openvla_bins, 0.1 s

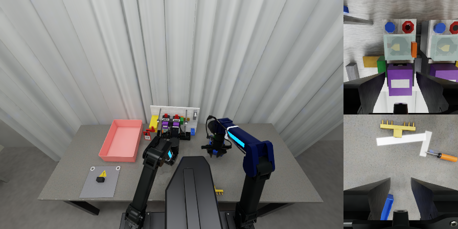R 253 250 854, -2 83 56, -100 0 -3, 35. L 29 95 1004, 8 -72 69, -100 -6 6, 54. Camera 996, -1 -70 -72

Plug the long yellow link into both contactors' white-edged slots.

128 128 128 128 128 128 109 128 128 128 128 128 128 168
